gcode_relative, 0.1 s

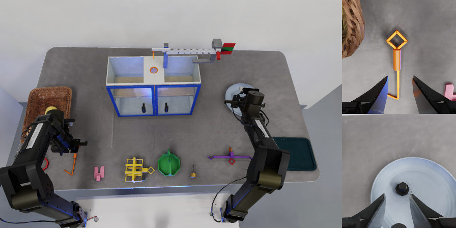R 498 -408 114, 76 -14 -63, -16 -99 2, 30. L 266 357 63, -12 -1 -99, -3 -100 2, 30. Camera 7 -18 1002, 42 -6 -91, -3 -100 5

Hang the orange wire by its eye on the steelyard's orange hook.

T1 G91 G1 X-19.4 Y11.1 Z12.6 A-0.1 B0.6 C2.3 S31.4
T2 G91 G1 X0.8 Y-0.6 Z0.0 A-0.1 B-0.1 C0.0 S28.4
